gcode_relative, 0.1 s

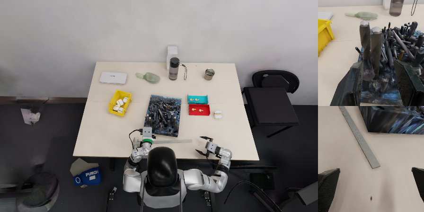R 207 -248 51, 49 80 -35, 87 -44 22, 82. L 311 55 152, 95 -13 -28, -14 -99 0, 35. Camera -29 12 1076, 45 -2 -89, -6 -100 -1

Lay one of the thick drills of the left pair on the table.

T2 G91 G1 X6.3 Y-0.5 Z-2.5 A0.0 B0.0 C0.0 S34.4
